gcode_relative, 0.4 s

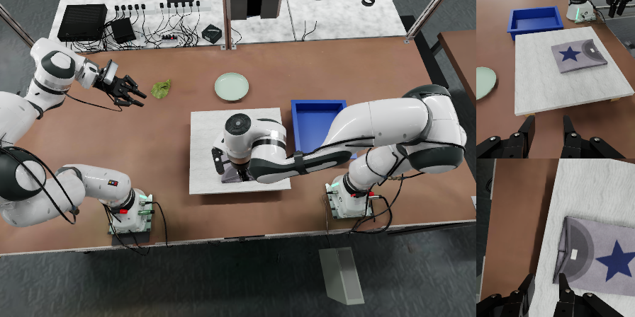R 28 -2 281, -1 -1 -100, 98 22 -1, 32. L 339 383 357, -15 -71 -69, -98 21 0, 36. Camera -286 29 1193, 38 -2 -93, -7 -100 0

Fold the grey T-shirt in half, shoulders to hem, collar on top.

T1 G91 G1 X-0.8 Y1.0 Z-1.2 A0.0 B0.0 C0.0 S32.1
T2 G91 G1 X0.0 Y0.0 Z0.0 A0.0 B0.0 C0.0 S36.2
